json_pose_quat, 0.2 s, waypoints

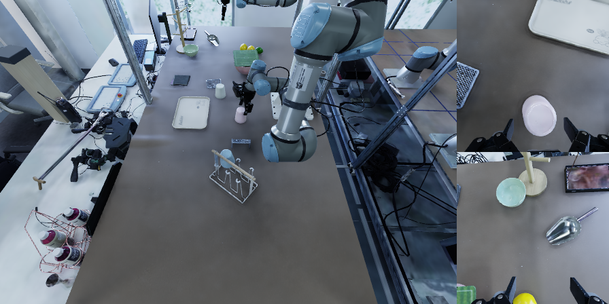R 496 -766 245, 15 7 -99, -3 -100 -7, 88. L 330 134 81, 23 5 -97, 32 -95 3, 88. Camera 376 1125 1004, 3 -58 -81, -100 -4 -1
{"right": {"position": [0.496, -0.766, 0.245], "rotation": [0.036, -0.996, 0.015, -0.074], "gripper": 0.088}, "left": {"position": [0.330, 0.134, 0.081], "rotation": [0.004, -0.980, -0.160, -0.120], "gripper": 0.088}}

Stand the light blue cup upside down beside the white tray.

{"left": {"position": [0.326, 0.140, 0.126], "rotation": [0.003, -0.980, -0.160, -0.120]}}
